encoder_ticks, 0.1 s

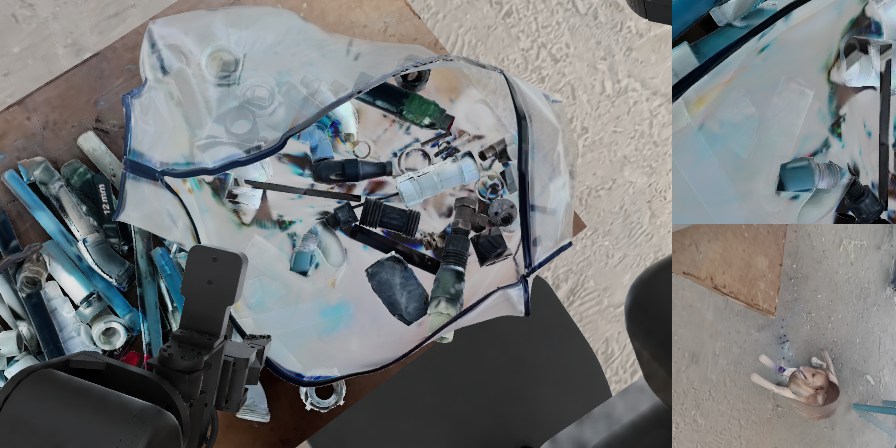R joints 23 -11 -31 -155 1 72 47, 366 -326 241, 78 24 -58, 28 -96 -2, 105. L joints -12 80 -37 -136 77 58 14, 265 245 94, 19 -26 -95, -71 -70 4, 23. Camera 164 182 970, 17 -11 -98, -54 -84 0
2311,1919,1693,285,2055,2866,2584,105,1909,2960,1626,497,2920,2711,2204,23

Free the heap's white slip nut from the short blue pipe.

2311,1919,1693,285,2055,2866,2584,105,1951,2912,1714,544,3042,2743,2329,24
